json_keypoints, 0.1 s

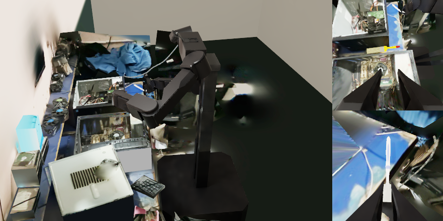R 361 -445 47, 44 -54 -72, -79 -61 -2, 15. L 515 84 281, -3 -63 -77, -100 5 0, 39. Base. Camera 420 1689 1324, -8 -82 -56, -100 10 0
{"right": {"points": [307.8, -380.5, 133.1, 374.3, -434.6, 47.3, 346.8, -456.0, 46.6]}, "left": {"points": [519.2, 159.9, 374.0, 485.7, 85.2, 281.5, 544.3, 82.3, 281.3]}, "base": [0.0, 0.0, 0.000]}

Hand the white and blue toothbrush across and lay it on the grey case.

{"right": {"points": [284.6, -369.4, 150.6, 354.1, -416.7, 64.4, 340.8, -431.6, 64.1]}, "left": {"points": [519.2, 159.8, 374.1, 485.8, 84.9, 281.7, 544.3, 82.0, 281.5]}}
